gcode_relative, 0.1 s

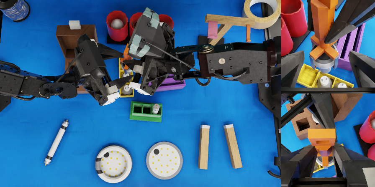R 40 27 195, 26 70 -67, 94 -34 1, 17. L 33 36 151, 36 -81 -47, -91 -41 1, 56. Camera -145 21 757, 17 -4 -98, -1 -100 4

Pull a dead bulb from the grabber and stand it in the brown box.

T1 G91 G1 X0.0 Y0.0 Z0.0 A0.0 B0.0 C0.0 S0.0
T2 G91 G1 X1.4 Y-2.1 Z-2.1 A-0.6 B-0.2 C0.3 S55.3
